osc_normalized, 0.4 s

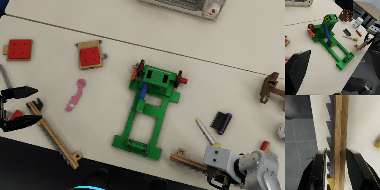R 174 -240 50, -20 29 -94, 96 -13 -25, 24. L 223 225 218, 47 -85 -25, -71 -53 46, 81. Camera 143 -40 808, 25 6 -97, 23 -97 0

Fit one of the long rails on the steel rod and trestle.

[0.120, 0.121, 0.049, 0.134, -0.074, -0.099, 1.00, 0.000, 0.000, 0.000, 0.000, 0.000, 0.000, -1.00]
